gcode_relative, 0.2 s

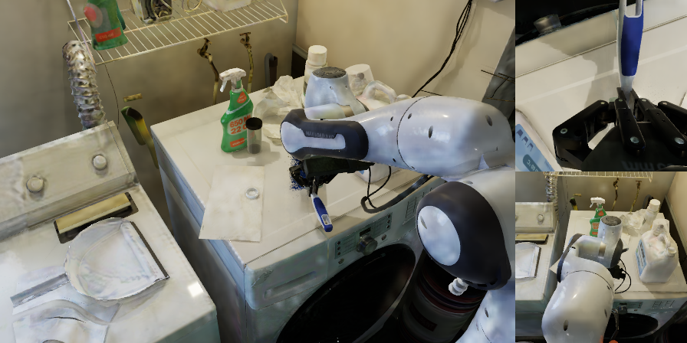R 560 -2 153, -2 1 -100, 16 99 1, 11. Camera -90 392 925, 68 -25 -69, -35 -94 0

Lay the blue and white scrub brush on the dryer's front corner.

G91 G1 X-6.1 Y26.8 Z0.5 A0.2 B0.0 C7.5 S0.0
